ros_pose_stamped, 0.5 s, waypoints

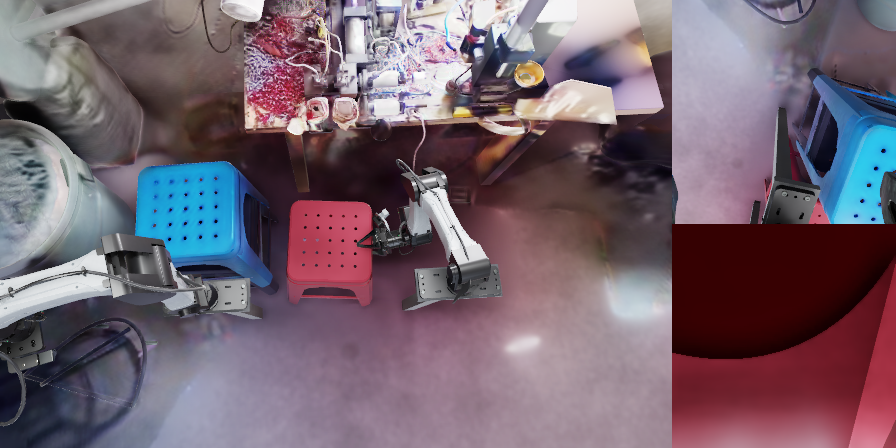R 177 -111 -330, -12 97 -23, -8 -24 -97, 71. L -66 556 235, -3 12 -99, 97 26 0, 98. Camera -117 11 1087, 26 -2 -97, -6 -100 1
right_pose: {position: {x: 0.1765, y: -0.1108, z: -0.3297}, orientation: {x: -0.786, y: -0.005, z: 0.070, w: 0.615}}
right_gripper: {position: 0.0706}
left_pose: {position: {x: -0.0660, y: 0.5562, z: 0.2349}, orientation: {x: -0.608, y: -0.792, z: -0.038, w: 0.050}}
left_gripper: {position: 0.0982}

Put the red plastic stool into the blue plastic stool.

right_pose: {position: {x: 0.1809, y: -0.1076, z: -0.3317}, orientation: {x: -0.790, y: -0.023, z: 0.054, w: 0.611}}
right_gripper: {position: 0.0295}
left_pose: {position: {x: -0.0658, y: 0.5557, z: 0.2345}, orientation: {x: -0.607, y: -0.792, z: -0.037, w: 0.051}}
